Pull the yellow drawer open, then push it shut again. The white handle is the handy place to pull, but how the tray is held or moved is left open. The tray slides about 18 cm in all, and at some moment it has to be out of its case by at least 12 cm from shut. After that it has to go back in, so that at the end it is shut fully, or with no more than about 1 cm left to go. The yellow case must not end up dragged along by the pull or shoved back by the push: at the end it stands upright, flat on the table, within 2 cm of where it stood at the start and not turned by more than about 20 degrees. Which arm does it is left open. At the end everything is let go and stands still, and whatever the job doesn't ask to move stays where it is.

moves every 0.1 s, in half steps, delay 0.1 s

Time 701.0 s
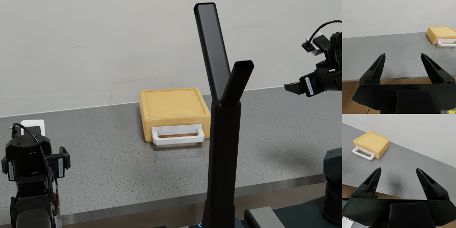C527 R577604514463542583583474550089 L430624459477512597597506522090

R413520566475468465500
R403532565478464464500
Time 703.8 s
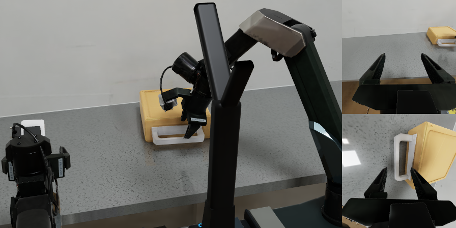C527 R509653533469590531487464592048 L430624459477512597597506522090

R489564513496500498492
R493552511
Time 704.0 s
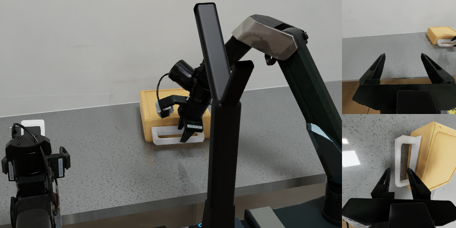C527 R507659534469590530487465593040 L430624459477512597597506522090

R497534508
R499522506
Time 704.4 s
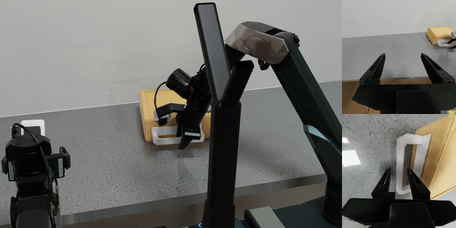C527 R506663534470591529486465593034 L430624459477512597597506522090

R502502502500502500473
R502502502498500500486
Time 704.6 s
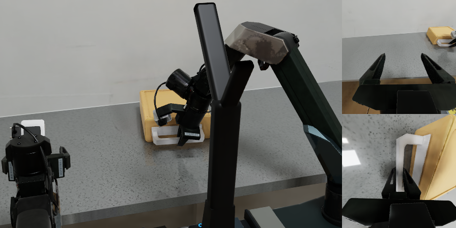C527 R506663535470591530487465593015 L430624459477512597597506522090

R502504502498500500485
R502504502498502500485
R505504488
R507504473
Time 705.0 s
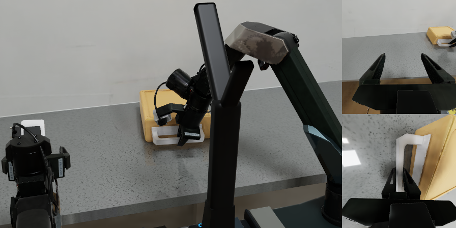C527 R506663535469590530488465593015 L430624459477512597597506522090

R507502446
R514502425
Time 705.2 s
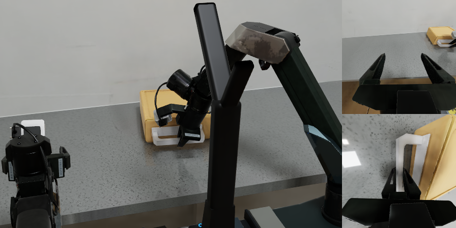C527 R506663533469590530488465593015 L430624459477512597597506522090

R512502439
R512502437
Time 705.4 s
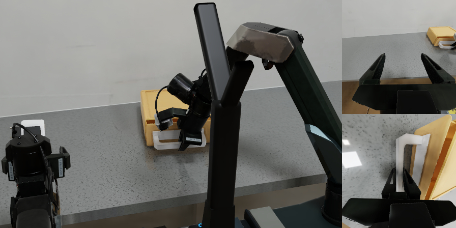C527 R507663527469590530489465593015 L430624459477512597597506522090

R511502429
R511502433
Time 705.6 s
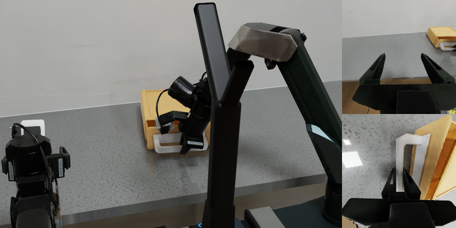C527 R508663520469590530489465593015 L430624459477512597597506522090

R511502431
R511502433
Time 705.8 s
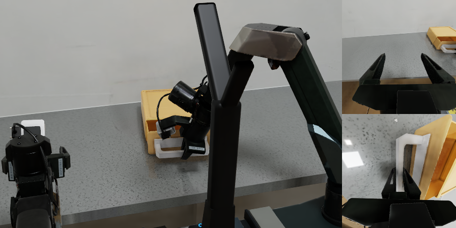C527 R509663515469590530489465593015 L430624459477512597597506522090

R511502435
R509500455
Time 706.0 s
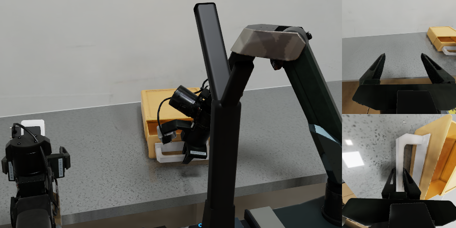C527 R509663509469590530489465593015 L430624459477512597597506522090

R508500463
R507500467
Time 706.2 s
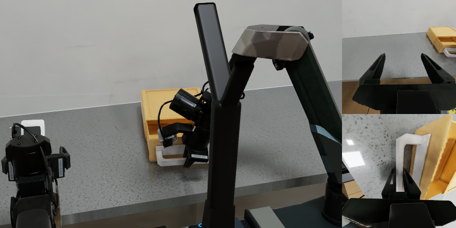C527 R510663507469590530489465593015 L430624459477512597597506522090

R507500467
R507502471
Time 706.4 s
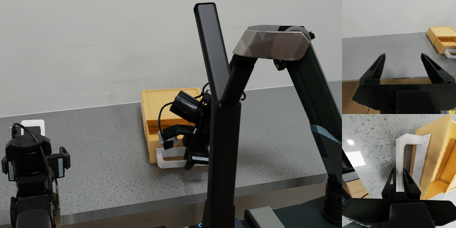C527 R510663504469590530489466593015 L430624459477512597597506522090

R507502475
R506502477
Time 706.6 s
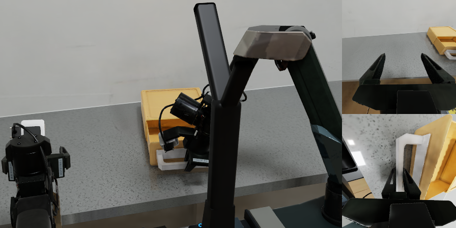C527 R510663502469590530489465593015 L430624459477512597597506522090

R506500479
R506500479
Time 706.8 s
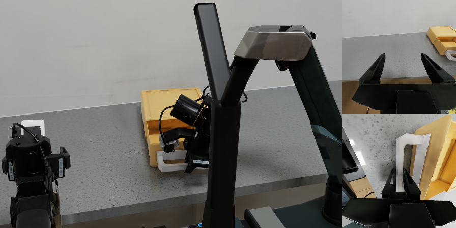C527 R510663501469590530489465593015 L430624459477512597597506522090

R506500481
R505500486
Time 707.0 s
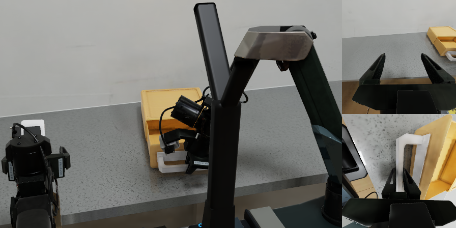C527 R511663499469590530489465593015 L430624459477512597597506522090

R505500492
R505500494
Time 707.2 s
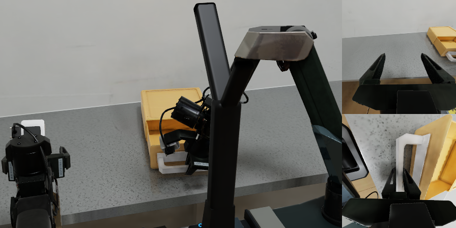C527 R511663499469590530489465593015 L430624459477512597597506522090

R505502494
R505502494
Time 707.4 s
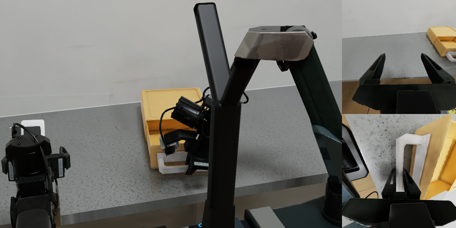C527 R511663499469590530489466593015 L430624459477512597597506522090

R502500496
hold
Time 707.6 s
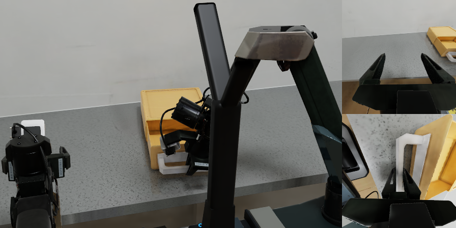C527 R511663498470591529488466593015 L430624459477512597597506522090

hold
hold
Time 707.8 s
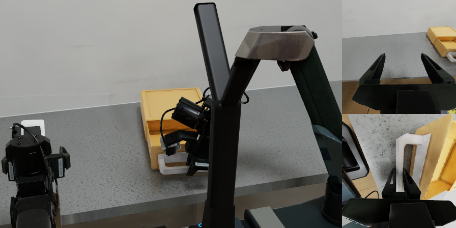C527 R511663498470591529488466593015 L430624459477512597597506522090

hold
R496500516500500500514
R495500532500500500514
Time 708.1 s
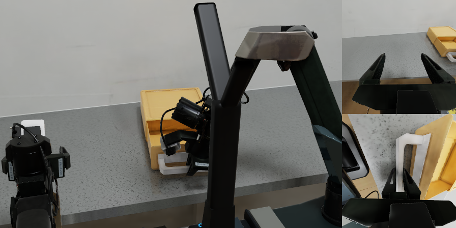C527 R511663498470591529487466593015 L430624459477512597597506522090

R492500558502500500512
R486500579
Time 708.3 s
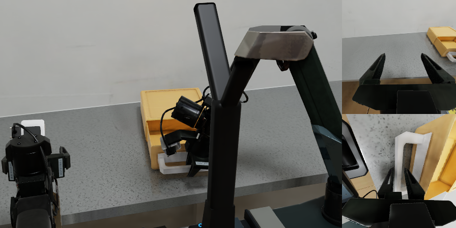C527 R511663500471591528485467593026 L430624459477512597597506522090

R489500571502506502500
R488500575502508504500
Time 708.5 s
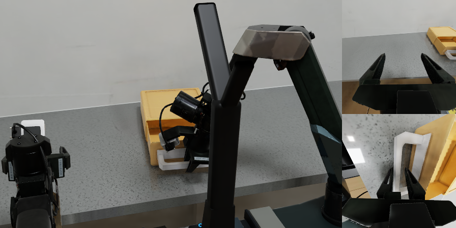C527 R510663508471591528485466593027 L430624459477512597597506522090

R488498579
R488498581
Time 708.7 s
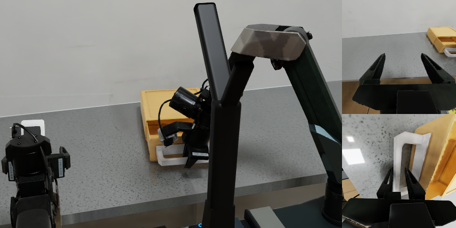C527 R510664513471592528484467593027 L430624459477512597597506522090

R487498585502506502500
R487498587
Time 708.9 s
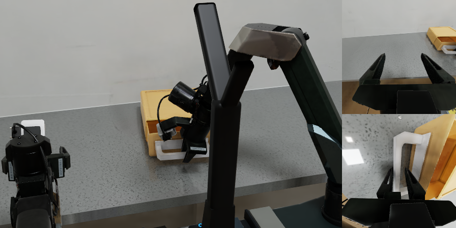C527 R509664519471592527484467593027 L430624459477512597597506522090

R489498571504504504500
R490500563504504504500
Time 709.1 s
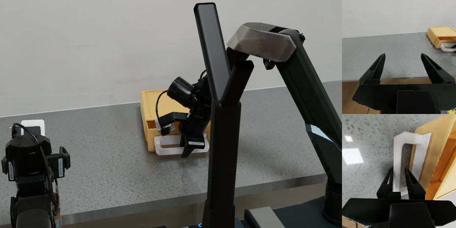C527 R508664526471591528485467593027 L430624459477512597597506522090

R490500561
R490498559
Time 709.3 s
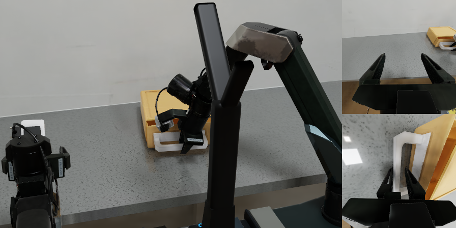C527 R507664530471592528485467593027 L430624459477512597597506522090

R491498553502504502500
R492498539
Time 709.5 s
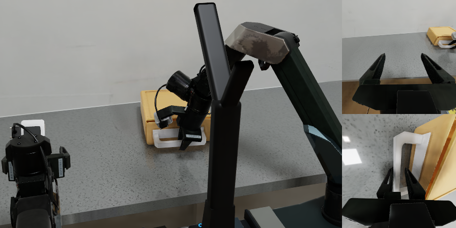C527 R507664533471592528485467593027 L430624459477512597597506522090

R493498533
R495498526
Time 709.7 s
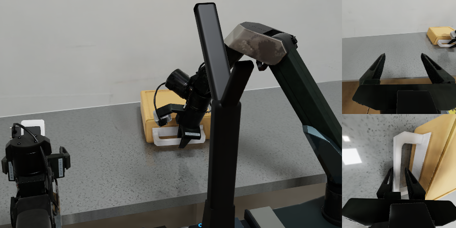C527 R507664536472592528485467593027 L430624459477512597597506522090

R496498522
R499490514504502504500
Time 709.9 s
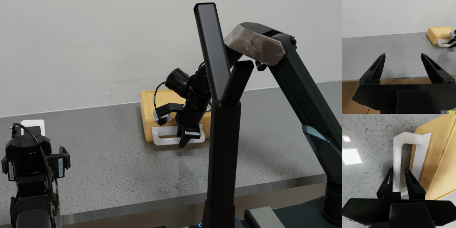C527 R506664536471592527485468594028 L430624459477512597597506522090

R501482506504504504500
R509458493504504504512
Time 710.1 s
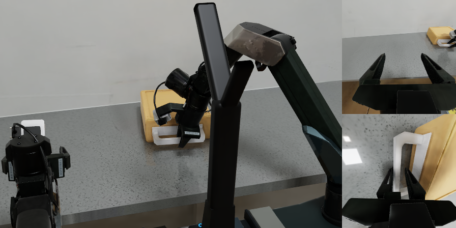C527 R507664536471592527485468594028 L430624459477512597597506522090

R516436482504502504512
R521412476506500505540
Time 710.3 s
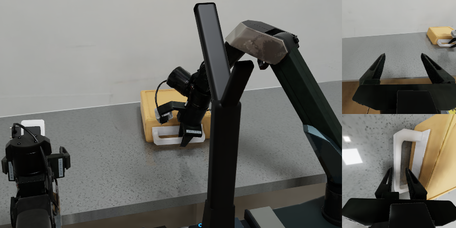C527 R509660535472592527486468594038 L430624459477512597597506522090

R521400474505500507540
R516406480505500507539
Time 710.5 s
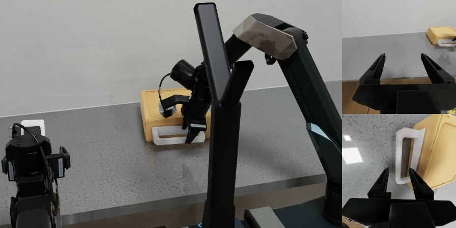C527 R512652532473592527486468594068 L430624459477512597597506522090

R512416485505500507520
R502446496503502506509
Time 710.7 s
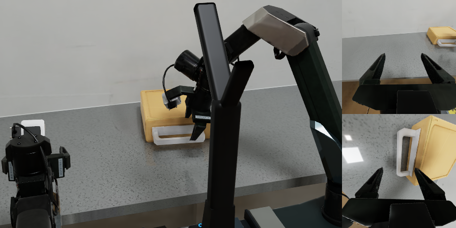C527 R514647530473592527486468594083 L430624459477512597597506522090

R498472504503502506500
R495488506
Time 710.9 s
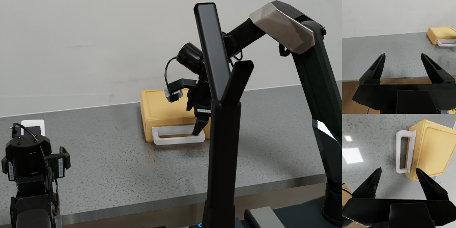C527 R514643529471592528486467593088 L430624459477512597597506522090

R495494506
R495496506
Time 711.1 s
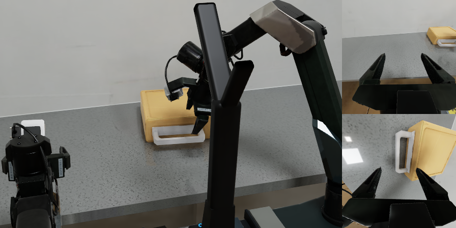C527 R514643529471592528487467593088 L430624459477512597597506522090

R495496506
R496498504
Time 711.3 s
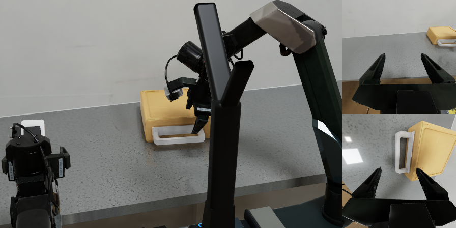C527 R514642529471591529487467593088 L430624459477512597597506522090

R498498504
hold
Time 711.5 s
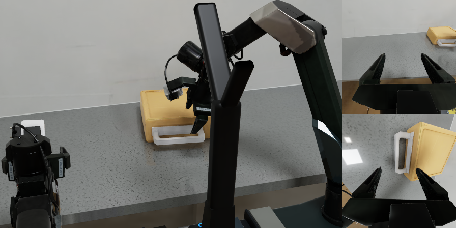C527 R513642530470591529487466593088 L430624459477512597597506522090

hold
hold
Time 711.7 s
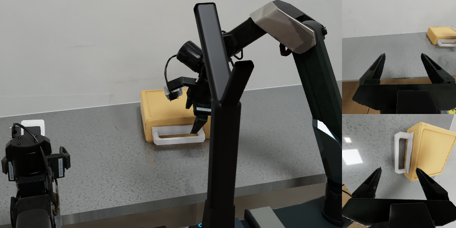C527 R513642530470591529487466593088 L430624459477512597597506522090

hold
hold
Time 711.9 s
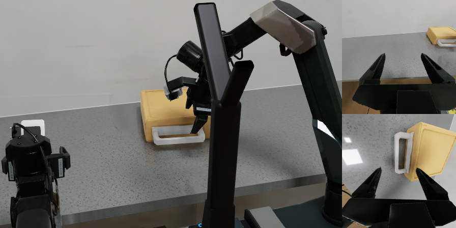C527 R513642530470591529487466593088 L430624459477512597597506522090

hold
hold
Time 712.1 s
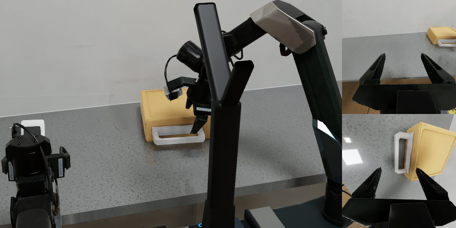C527 R513642530470591529487466593088 L430624459477512597597506522090

hold
hold
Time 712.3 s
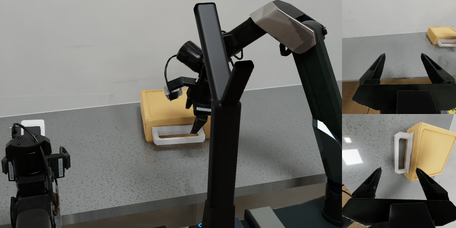C527 R513642530470591529487466593088 L430624459477512597597506522090

hold
hold
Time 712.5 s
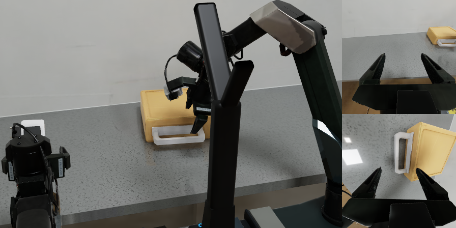C527 R513642530470591529487466593088 L430624459477512597597506522090

hold
hold
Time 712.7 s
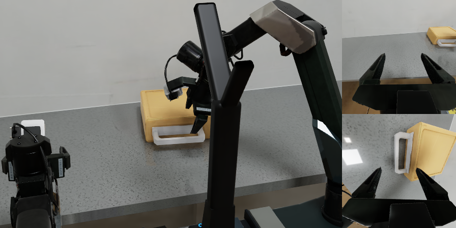C527 R513642530470591529487466593088 L430624459477512597597506522090

done
